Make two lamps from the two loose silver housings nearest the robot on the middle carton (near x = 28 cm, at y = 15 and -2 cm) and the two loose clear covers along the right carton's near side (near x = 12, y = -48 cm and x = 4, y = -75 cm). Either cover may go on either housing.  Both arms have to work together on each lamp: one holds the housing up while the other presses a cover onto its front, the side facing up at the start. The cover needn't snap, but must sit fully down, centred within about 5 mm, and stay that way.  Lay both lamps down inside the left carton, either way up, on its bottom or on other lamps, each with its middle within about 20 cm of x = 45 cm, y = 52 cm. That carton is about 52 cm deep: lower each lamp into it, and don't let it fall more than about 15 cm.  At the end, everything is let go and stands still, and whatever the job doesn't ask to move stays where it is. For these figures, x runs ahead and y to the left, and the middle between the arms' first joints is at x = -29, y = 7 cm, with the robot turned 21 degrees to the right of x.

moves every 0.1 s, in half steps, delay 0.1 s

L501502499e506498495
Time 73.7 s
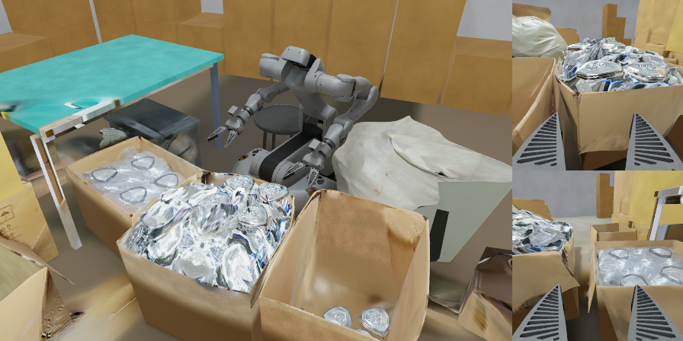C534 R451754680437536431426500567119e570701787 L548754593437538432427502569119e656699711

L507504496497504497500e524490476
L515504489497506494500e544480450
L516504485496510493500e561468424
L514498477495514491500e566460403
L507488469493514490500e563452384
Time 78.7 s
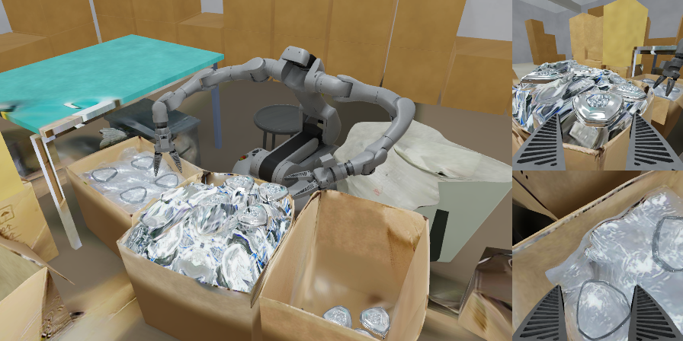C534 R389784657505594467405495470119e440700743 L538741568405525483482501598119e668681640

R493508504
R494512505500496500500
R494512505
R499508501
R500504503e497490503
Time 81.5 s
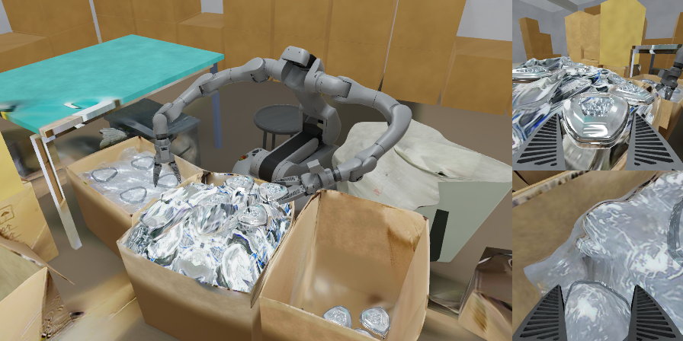C534 R387802657505594466406493467119e442705739 L524746566404525486486500599119e661684628

R490498504 L492500497
R493500507 L493502495
R494502508 L493502495
R497502506 L496500496e499512501
R501502504 Le501512504
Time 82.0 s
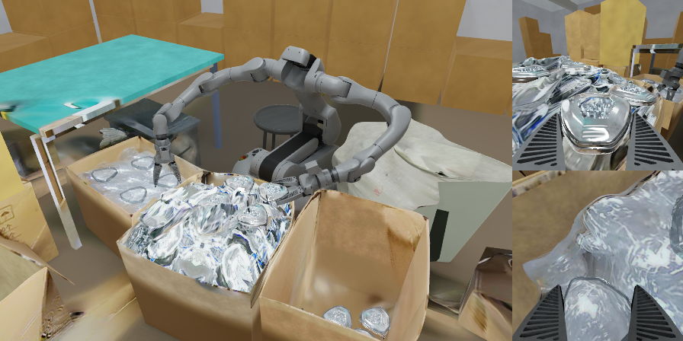C534 R386802658505594465406493467119e441704740 L522746565404524486485500599119e659684626

R503502503
R503502503 L498502504
R501504501 L500504506
L501504501
hold
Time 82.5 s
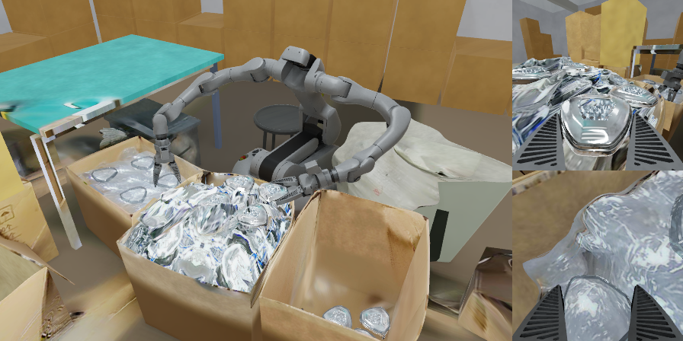C534 R386802658505594465406493467119e441704741 L522746565404524486485500599119e660685627

hold
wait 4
R501500501500502500480 L500500500500502500460
R501500501500502500480 L500500500500502500460
R499498501500502500489 L500498497499500501460
R497498500500500500489 L500498500499500501460
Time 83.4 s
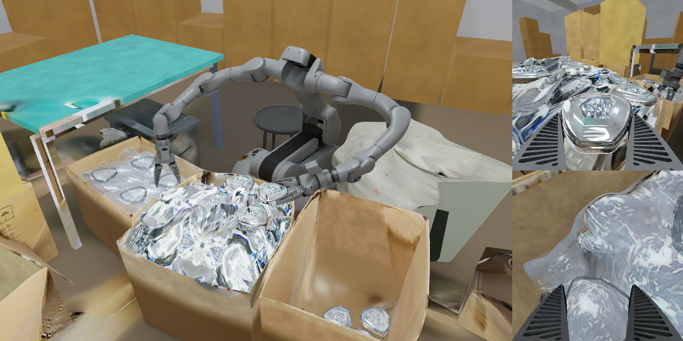C534 R387803658505594465406493468110e441705741 L522746565404525486486500599115e660685627

R497498500500500500489 L500500500500500500460
hold
hold
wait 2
R500486500 L499492499
R500472500 L499486499
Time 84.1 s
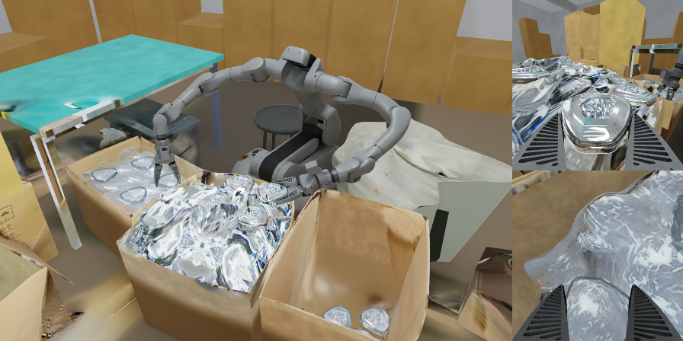C534 R387802658505594466406493468110e441704741 L522746565404524486486501599115e660685627

R497448500 L500478503
R494428500 L500472506
R493434501 L500478508
R494434500 L494482508501500501490
R497428497 L487482506500498503490
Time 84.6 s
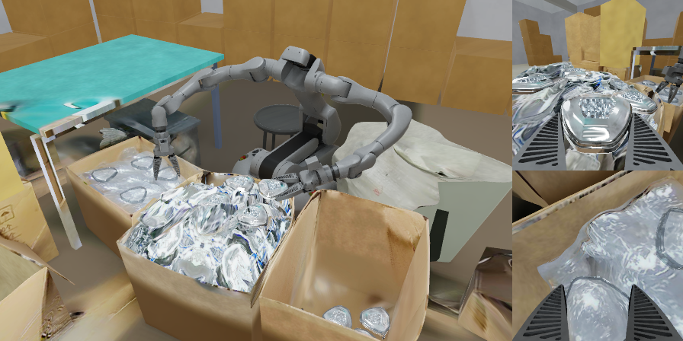C534 R387790658506594466406494467110e440699744 L522740564404524486485501599115e661683628

R497422494499502501490 L484480503
R508426488497506500490 L477484504497496503490
R519432480494508500490 L469490504493494504490
R527440476494506497490 L464492508493496504490
R530448473494508497490 L463488504491498505490
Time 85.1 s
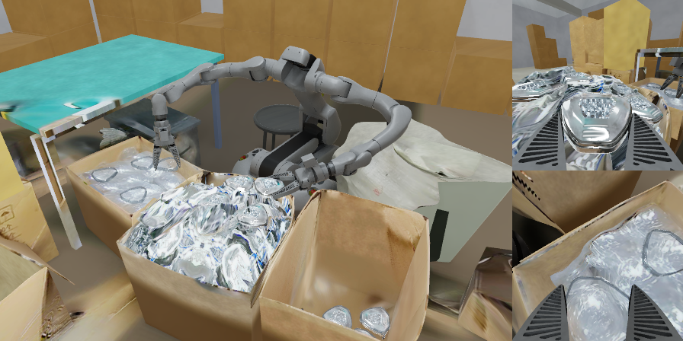C534 R390773655505593464405494471110e438694746 L518738564404522480481504598115e660684628

R539450462492510497490 L462490505490496504490
R543452461490510495490 L460488504490496504490
R527472479494506497490 L473488508494498503490e493518495
R526476482496506498490 L473488506493498504490e494522497
R537464469492508497490 L469492501493496504490
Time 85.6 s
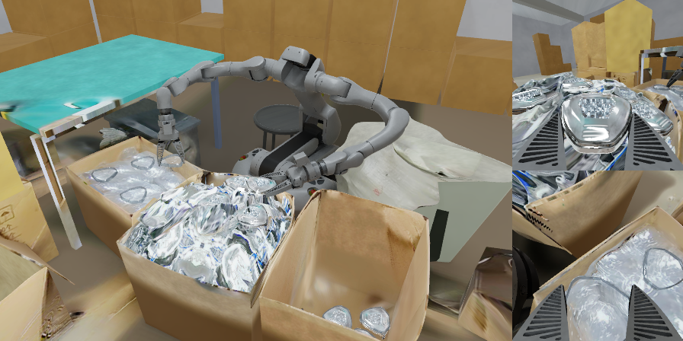C534 R399762647505590457403495478110e438691747 L510737565405519475477509597115e657686624

R546458464490510495490 L463486501491496505490
R528478483497506497490 L471484504493498504490
R528478483497506497490 L473484506494496503490e493522498
R538464468493508495490 L468488510494494503490e492528497
R549458461490510495490 L464486505494494503490
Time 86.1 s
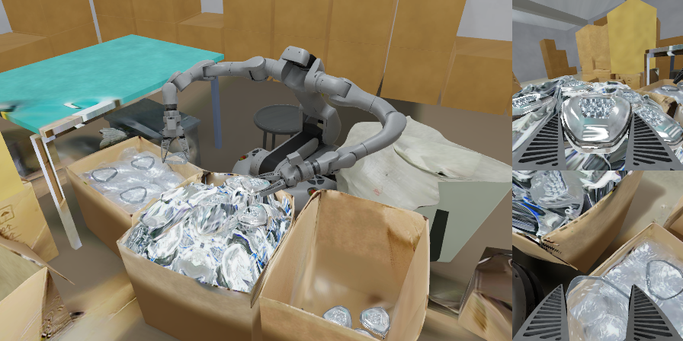C534 R407753639504587451401497485110e437690747 L504737565406516470472513595115e654690621

R532480479496506498490 L476486503494496503490
R532484482497504497490 L475486509494496500490e493520498
R541468468493508495490 L471488515497492500490e490528498
R550460463492508494490 L467484514497490500490
R536484481497504497490 L477484510
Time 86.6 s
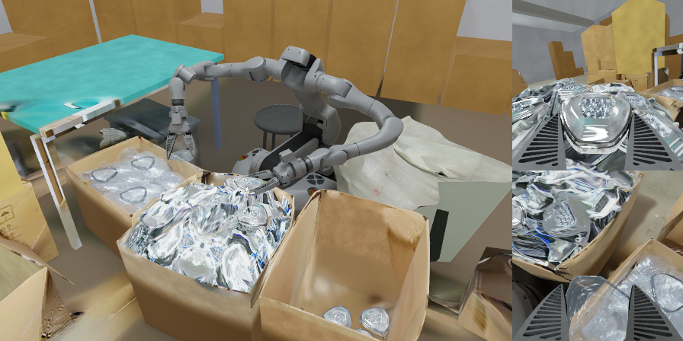C534 R416743631503583444400499493110e437690745 L498736566408515463465516592115e651695619

R535482479497506497490 L477484510497496500490
R543468470493508495490e497496481 L472490514499492499490e483530493
R551466464492508494490e497496479 L467482517497490500490e479540492
R524472476496506498490 L475478509497494503490
R528476475497504500490 L477478507496494501490
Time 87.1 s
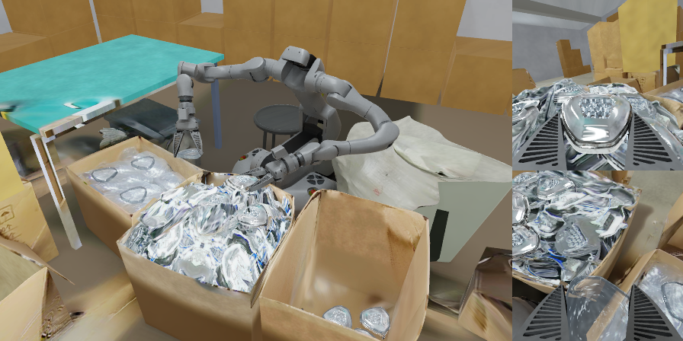C534 R425736623502580440400502499110e437691740 L492735569412516456459517590115e647700617

R541470465496508496490e494486476 L473486511499492499490
R545460457494510497490 L465478515497490500490
R519466470494506500490 L477478507497494503490
R523476466499506499490 L477474507496494501490
R535474455501510499490e492464464 L474484510497492500490
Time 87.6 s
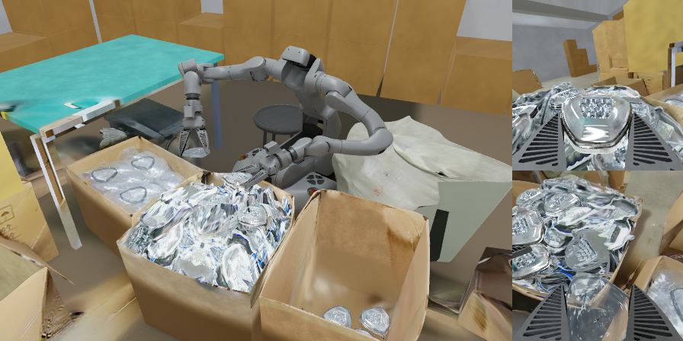C534 R433730616500578438400505506110e436689734 L487733571415517450453519586115e641707614

R545464443501510499490e491452460 L467476514497490500490
R516454458496506501490 L478478506499494501490
R521462457499506501490 L481476506497498503490
R536476454504510499490 L484486506499496501490
R547466442501510499490e501446448 L481488509499494501490
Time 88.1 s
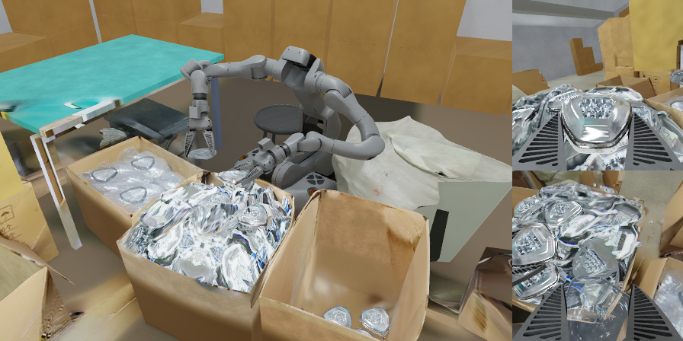C534 R442725606497580441401506513110e435683725 L482731573419517444448520583115e634715613

R528472459500506500490e498450474 L487486506
R523460457499508501490 L493488504
R535466449501510499490 L497492503
R547468442504510499490 L497494503
R532478461503506500490e509450465 L498494504e495514507
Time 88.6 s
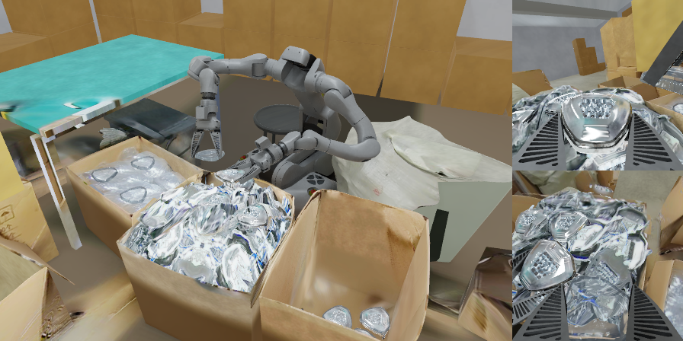C534 R451720595493582444403507522110e436673714 L480730574420516443446520582115e630719613

R535478461501506499490e512444468 L498496504e495514510
R535462449501510499490 L497500506
R547464442503510500490
R532480463501506499490
R534484464503506497490e525452464
